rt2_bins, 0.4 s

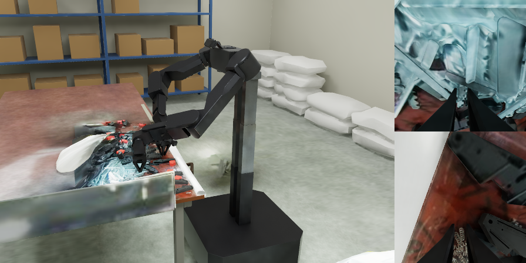R 463 -61 14, 7 4 -100, 90 43 8, 15. L 621 100 17, -1 -9 -100, -13 -99 9, 15. Base. Camera 855 1685 796, -30 -89 -34, -95 32 0

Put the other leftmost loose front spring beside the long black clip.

0 129 126 128 126 128 128 238 128 128 128 128 128 128 239 128 128 128
